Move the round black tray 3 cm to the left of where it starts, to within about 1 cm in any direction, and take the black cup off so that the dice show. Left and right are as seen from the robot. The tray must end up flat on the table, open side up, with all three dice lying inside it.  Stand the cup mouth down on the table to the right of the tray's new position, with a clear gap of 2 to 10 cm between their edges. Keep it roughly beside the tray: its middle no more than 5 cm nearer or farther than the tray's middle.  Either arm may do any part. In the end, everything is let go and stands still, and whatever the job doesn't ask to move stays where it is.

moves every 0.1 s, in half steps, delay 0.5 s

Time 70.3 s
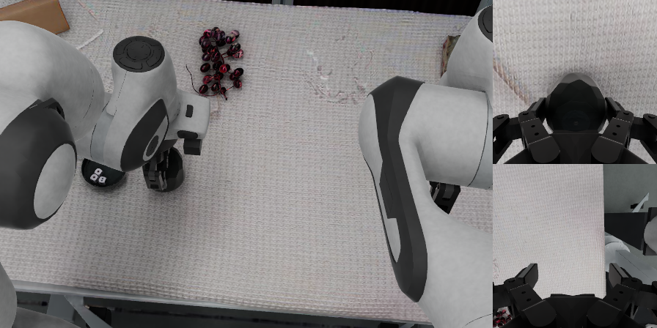C563 R564732361499600498482498402085e544647245 L465794397500600500489500401068e436644329

L500516504
L500514504
L500506502
L498504502
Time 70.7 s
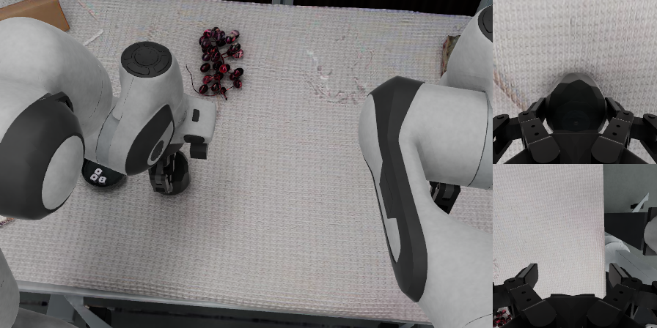C563 R564732361499600498482498402085e544647245 L467797397500600500489500401068e438645332

L498504502
L498504502
L498504502
L500504500
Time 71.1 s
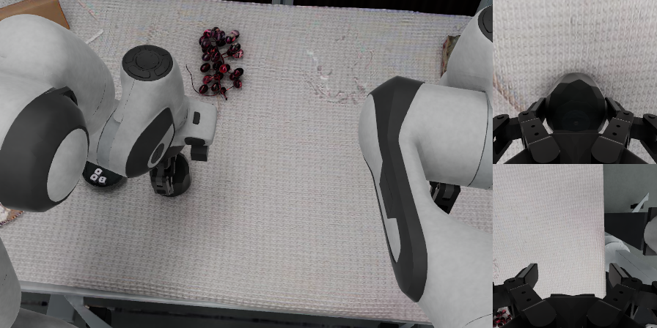C563 R564732361499600498482498402085e544647245 L467799397501600500489500401068e438646334

L500504500
L500504500
L500504500500500500517
L500502500500500500517
L500478500500500500517
L500454502500500500510
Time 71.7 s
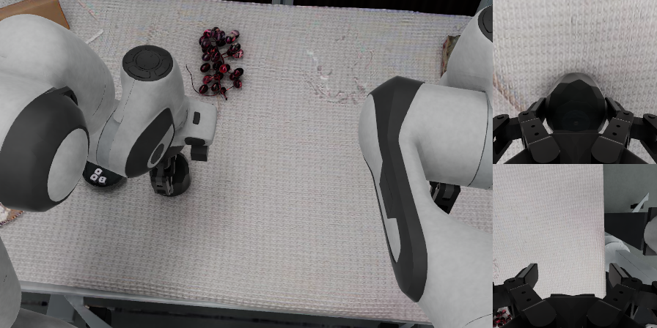C563 R564732361499600498482498402085e544647245 L467799397500600500489500401068e438646334

L490410501
L480390498
L450392498
L430406502
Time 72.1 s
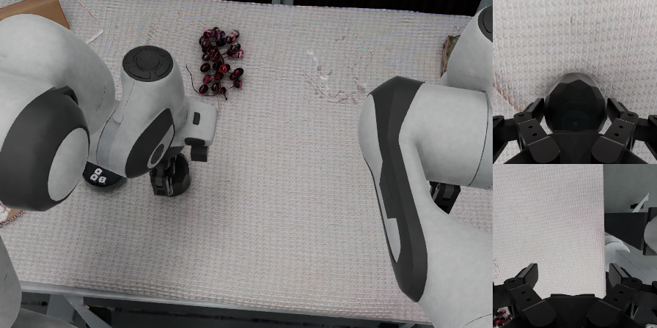C563 R564732361499600498482498402085e544647245 L467798398500600500489500401084e437645331

L450454500
L488486499
L514508495
L506502499
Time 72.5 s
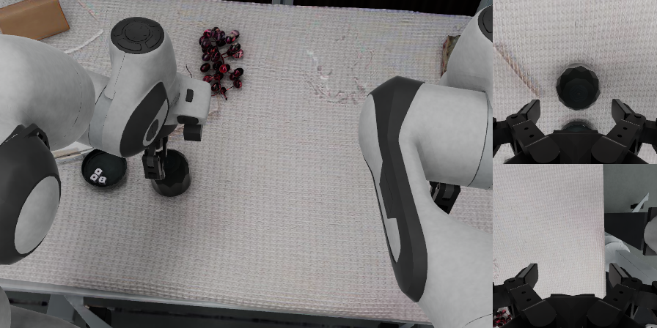C563 R564732361499600498482498402085e544647245 L464781399500600500489500401085e433641319

L498496500
hold
hold
hold
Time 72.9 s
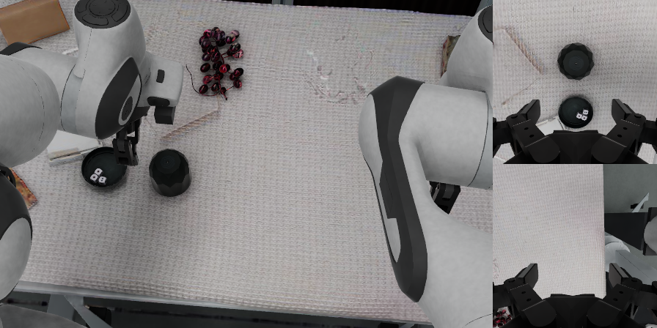C563 R564732361499600498482498402085e544647245 L457772399500600500489500401085e430639308

hold
hold
hold
hold
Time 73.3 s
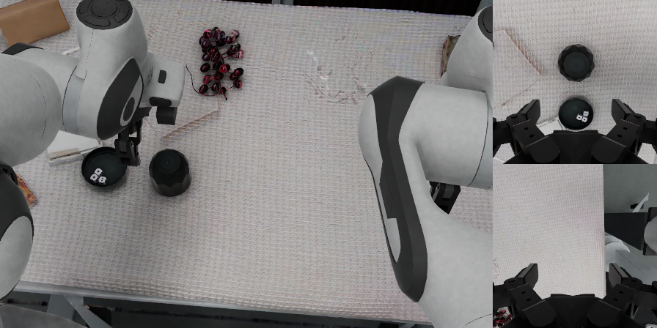C563 R564732361499600498482498402085e544647245 L457772399500600500489500401085e430639309

hold
hold
hold
hold
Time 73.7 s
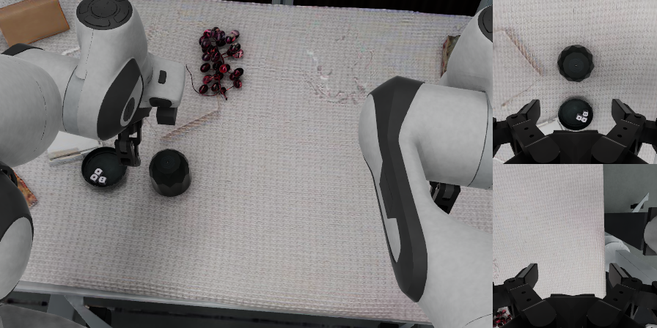C563 R564732361499600498482498402085e544647245 L457772399500600500489500401085e430639309

hold
hold
hold
hold
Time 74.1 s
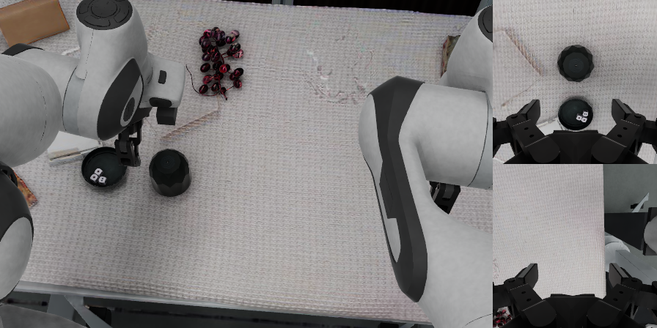C563 R564732361499600498482498402085e544647245 L457772399500600500489500401085e430639309

hold
hold
